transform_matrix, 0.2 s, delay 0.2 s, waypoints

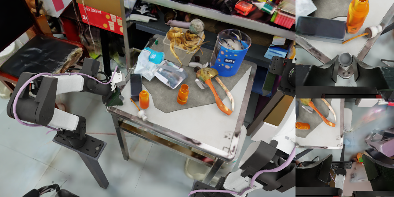R 274 -331 309, 48 1 -87, 2 -100 -1, 87. L 235 217 37, 45 -68 -58, -83 -56 1, 37. Camera -251 -122 854, 53 23 -81, 39 -92 0
right matrix: 0.875 0.016 0.484 0.274 0.011 -1.000 0.013 -0.331 0.484 -0.005 -0.875 0.309; gripper: 0.087
left matrix: 0.330 -0.829 0.452 0.235 -0.474 -0.559 -0.680 0.217 0.816 0.010 -0.577 0.037; gripper: 0.037

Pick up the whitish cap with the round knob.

left matrix: 0.327 -0.831 0.451 0.235 -0.474 -0.557 -0.682 0.216 0.818 0.009 -0.576 0.098; gripper: 0.000
